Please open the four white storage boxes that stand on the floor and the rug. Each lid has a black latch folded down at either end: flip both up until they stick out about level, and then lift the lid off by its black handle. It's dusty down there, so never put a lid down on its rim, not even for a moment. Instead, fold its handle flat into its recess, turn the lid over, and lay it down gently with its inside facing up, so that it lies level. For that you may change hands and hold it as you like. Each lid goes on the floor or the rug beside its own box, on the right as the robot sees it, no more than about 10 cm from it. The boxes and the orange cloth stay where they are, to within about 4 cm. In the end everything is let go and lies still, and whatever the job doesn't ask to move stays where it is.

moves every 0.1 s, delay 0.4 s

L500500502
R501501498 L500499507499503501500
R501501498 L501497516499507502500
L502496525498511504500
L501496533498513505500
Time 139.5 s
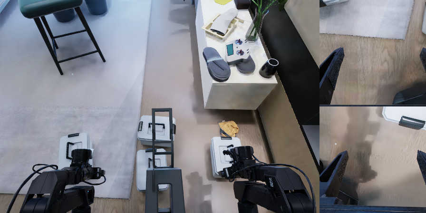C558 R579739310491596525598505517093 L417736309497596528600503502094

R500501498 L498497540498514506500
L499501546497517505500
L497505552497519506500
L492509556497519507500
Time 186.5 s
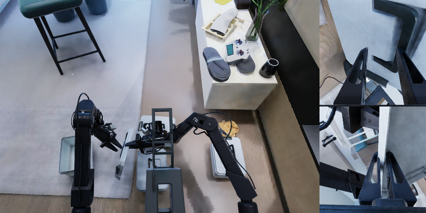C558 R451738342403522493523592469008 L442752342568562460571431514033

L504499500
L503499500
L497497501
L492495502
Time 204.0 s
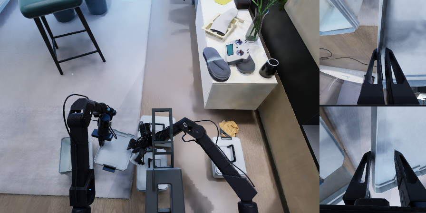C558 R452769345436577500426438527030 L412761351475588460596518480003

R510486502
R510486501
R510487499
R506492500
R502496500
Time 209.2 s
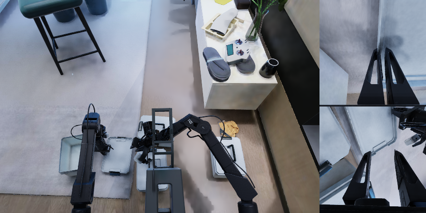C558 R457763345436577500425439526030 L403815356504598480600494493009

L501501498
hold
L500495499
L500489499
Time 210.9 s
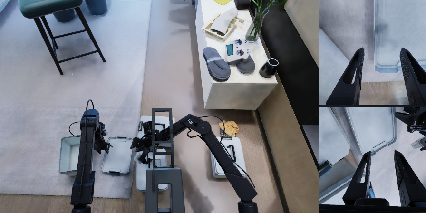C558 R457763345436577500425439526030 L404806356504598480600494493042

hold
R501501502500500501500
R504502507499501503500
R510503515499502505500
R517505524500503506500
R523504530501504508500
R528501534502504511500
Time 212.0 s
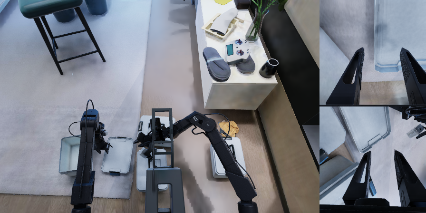C558 R464763355424565502438427529030 L404806356504598480600494493042

R546481532508503513500
R546478527509502512500
R544475522510501511500
R541474518510501510500
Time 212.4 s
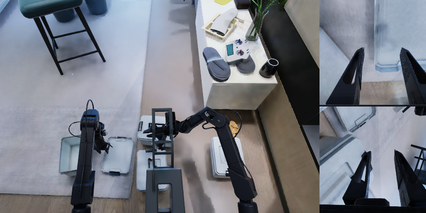C558 R478758370413548510456414526030 L404806356504598480600494493042

R537475513510500509500
R532477508509500507500
R526480504507500506500
R519485502506499504500
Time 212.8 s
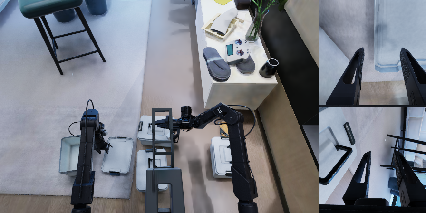C558 R494747379406529516473405515030 L404806356504598480600494493042

R511492501504499502500
R505498500
R501501499
R501502499
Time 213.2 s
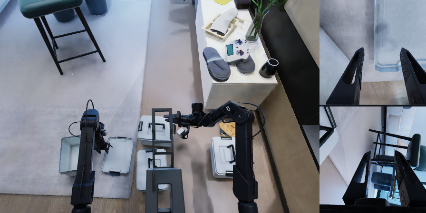C558 R504739382403517518483401504030 L404806356504598480600494493042

hold
hold
hold
hold
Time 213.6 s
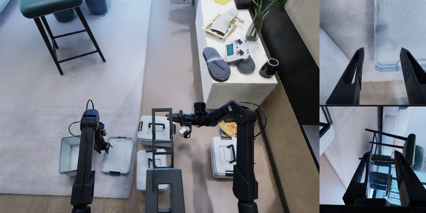C558 R506738382403516518484401503030 L404806356504598480600494493042

L504499500501502500500
L515496499502509499500
L529490500503518498500
L545483501505525497500
L552475500507529497500
L555467497508532496500
L553461493509533496500
L548457492510532497500
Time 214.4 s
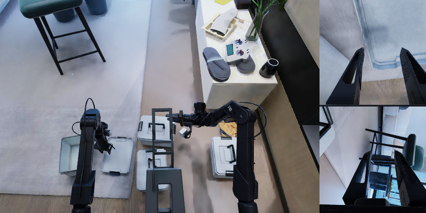C558 R506738382403516518484401503030 L412802355500598482595495470042

L540456489509530498500
L531458489509526498500
L522463489508521498500
L514471491506515499500
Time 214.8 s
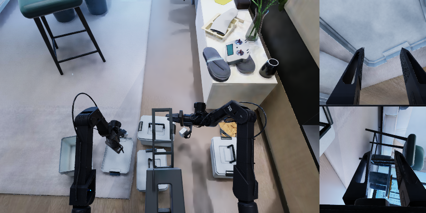C558 R506738382403516518484401503030 L431788354496600495571499429042

L508482494503509499500
L504492498502503499500
L502498501
hold
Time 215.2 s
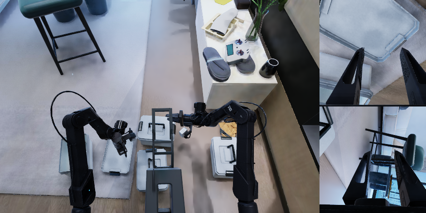C558 R506738382403516518484401503030 L440774350496600506545507411042

hold
hold
L509503505501503501500
L529509514504509501500
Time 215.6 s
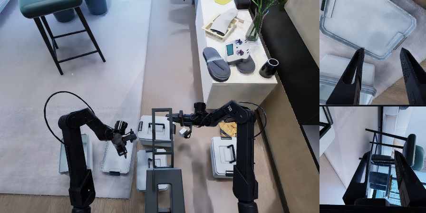C558 R506738382403516518484401503030 L441772349497600508542508410042

L557514522506516501500
L581514522507520501500
L592507514508520500500
L585499504507516500500
L559496498504510500500
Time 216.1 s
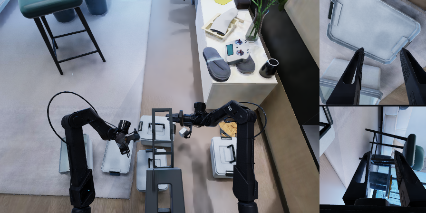C558 R506738382403516518484401503030 L450774354495599513530514406042

L528497499501504499500
L507499502
L500499503
hold
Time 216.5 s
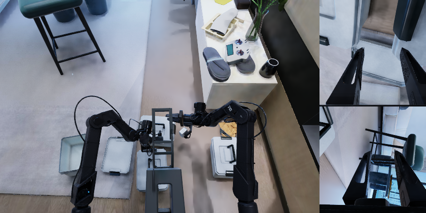C558 R506738382403516518484401503030 L480775357497597522506522403042

hold
L499501501
L498502501
L498503501
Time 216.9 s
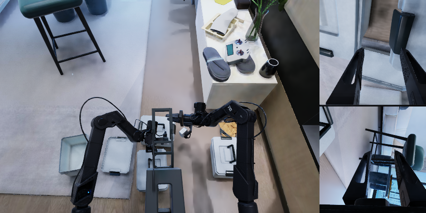C558 R506738382403516518484401503030 L482775358498597523506523403042

L498503501
L499503500
L500504498
L500504498
L500505497
L501505497
L501505496
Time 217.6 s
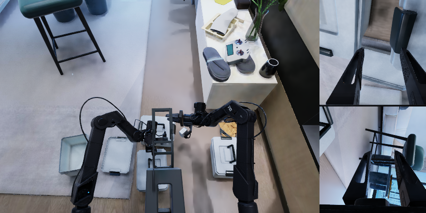C558 R506738382403516518484401503030 L481776358497597523507523403042

L501504497
L500503498
L501502498
L501502498
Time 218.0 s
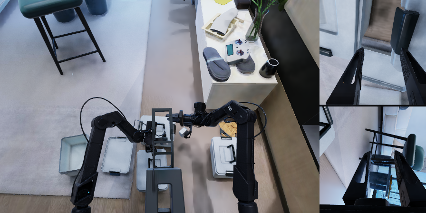C558 R506738382403516518484401503030 L481777358497597523507523403042

L501502498
L501501498
hold
hold
hold
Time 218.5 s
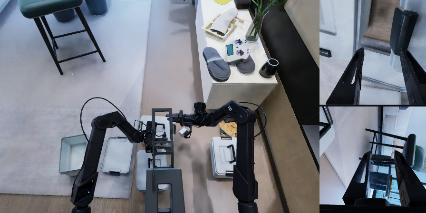C558 R506738382403516518484401503030 L481777358497597523507523403042

L500504498
L500507497
L500506497
L500505498
L501505499
L500506498
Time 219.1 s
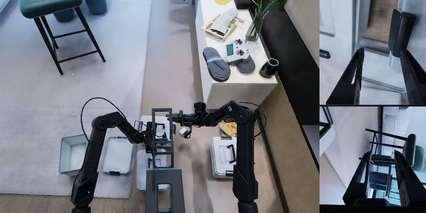C558 R506738382403516518484401503030 L481779357498597523507523403042

L500506498
L500505499
L500504500
L500503501
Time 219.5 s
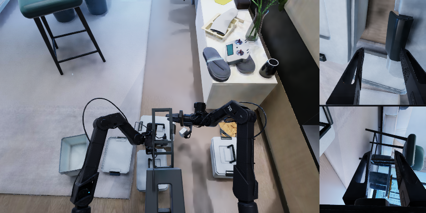C558 R506738382403516518484401503030 L482781356498597523507523403042

L499503501
L499504501
L499504501
L499505501
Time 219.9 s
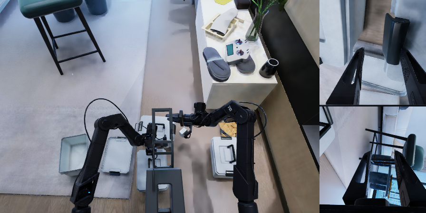C558 R506738382403516518484401503030 L482782356498597523506523403042

L498506502
L498506503
L498504503
L499502503
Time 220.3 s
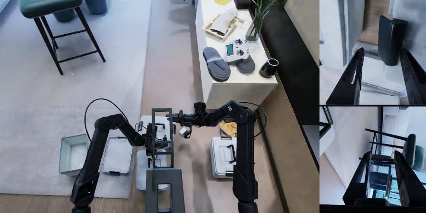C558 R506738382403516518484401503030 L482783355498597522506522403042

L500502503
L500503503
L500503503
L500502503
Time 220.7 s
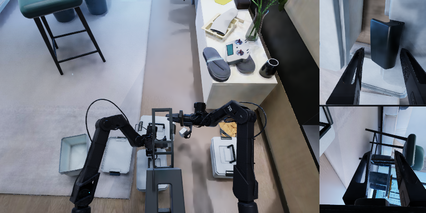C558 R506738382403516518484401503030 L481785355498597522506522403042

L500502503
L500502502
L499502502
L499502502
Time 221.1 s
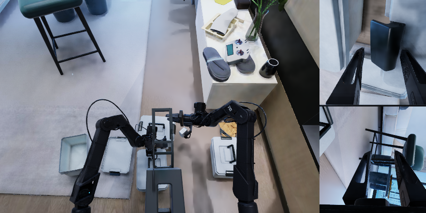C558 R506738382403516518484401503030 L481786356498597522506523403042

L499502502
L499502501
L499502501
L499502501
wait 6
L499499498
L499497495
L499492494
L500487494
L501484495
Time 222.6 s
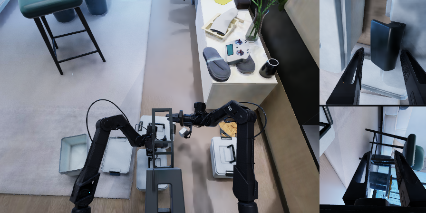C558 R506738382403516518484401503030 L482786356498597523506523403042

L503481497
L502481498
L502482498
L501482499
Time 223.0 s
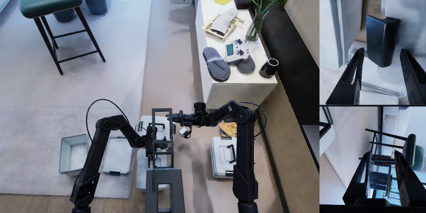C558 R506738382403516518484401503030 L481784354497597523506523403042

L501482499
L501487499
L501492499
L501495498
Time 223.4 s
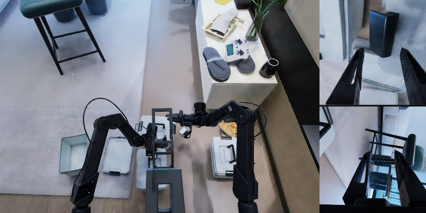C558 R506738382403516518484401503030 L481779354497597523506523403042

L501495499
L501496500
L500498500
hold
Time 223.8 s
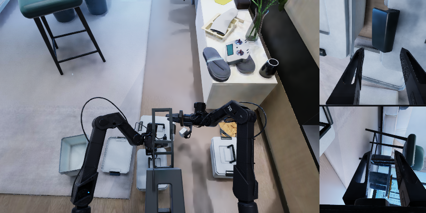C558 R506738382403516518484401503030 L481776354497597523506523403042

hold
hold
hold
L501501498499501499500
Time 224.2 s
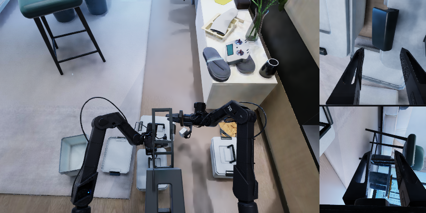C558 R506738382403516518484401503030 L482775354498597523506523403042

L506503490496502498500
L511506479493502496500
L516509469489503494500
L518511457485504493500
L517510449482504494500
L514507443479504496500
L510503440477504498500
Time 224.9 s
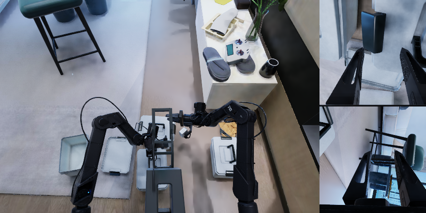C558 R506738382403516518484401503030 L485777347503599514506514401042

L505500439476503499500
L500496441476503501500
L494493445477503504500
L492491453480502506500
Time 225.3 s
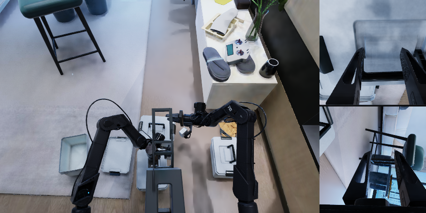C558 R506738382403516518484401503030 L491780325510598486504485401042

L492490462483502506500
L493491472487502505500
L496495483492501503500
L499498493497501501500
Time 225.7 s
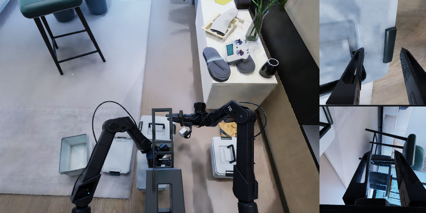C558 R506738382403516518484401503030 L489777304506589456504455411042

L501500498
hold
hold
hold
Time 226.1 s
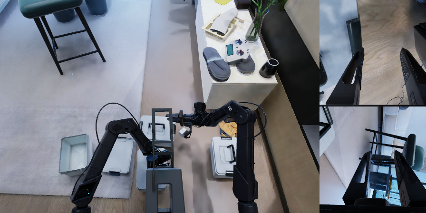C558 R506738382403516518484401503030 L487775296501584445505445417042

hold
hold
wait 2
L500504499
L501508499
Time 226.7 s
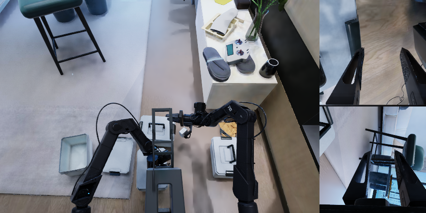C558 R506738382403516518484401503030 L487775296501583445505445417042

L501511499
L501512500
L500512502
L500512502
L500511502
L500509502
L500506501
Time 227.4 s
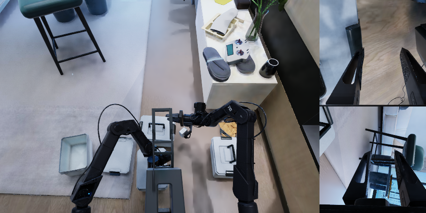C558 R506738382403516518484401503030 L488778295501583445504445417042

L500505501
L499507502
L499508502
L499509502
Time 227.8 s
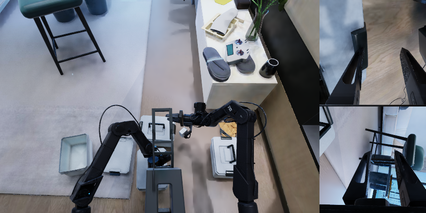C558 R506738382403516518484401503030 L488781296501583445504445417042

L499509500
L499509498
L498509497
L498506498
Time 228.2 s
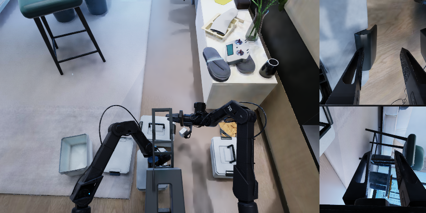C558 R506738382403516518484401503030 L488782297502583445504445417042

L499505499
L499503499
L499503499
L499501502
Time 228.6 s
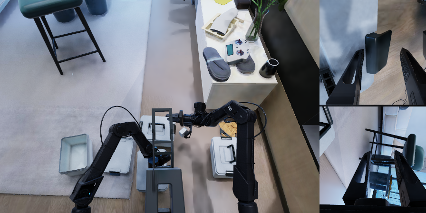C558 R506738382403516518484401503030 L488785296501584445504445417042

L499499505
L499495507
L499491509
L500487510
L501485509
L501485506
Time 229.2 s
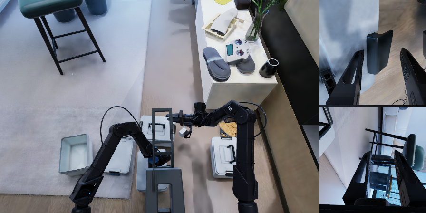C558 R506738382403516518484401503030 L488784296501583444504444417042

L501485504
L500484502
L500484502
L499484502
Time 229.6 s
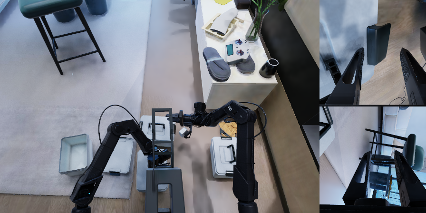C558 R506738382403516518484401503030 L488780299501583444505444417042

L499485502
L499484501
L499484501
L499484501
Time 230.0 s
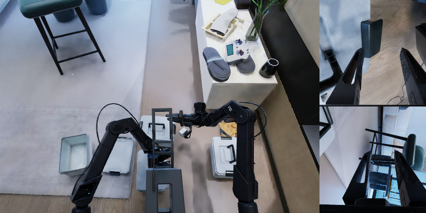C558 R506738382403516518484401503030 L488774299501583444505444417042

L499485502
L499485502
L500484502
L500490502
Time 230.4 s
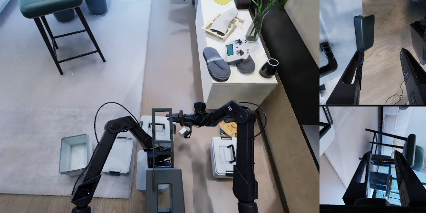C558 R506738382403516518484401503030 L488769299501583444505444417042

L500495502
L499499502
L499499502
L499499502
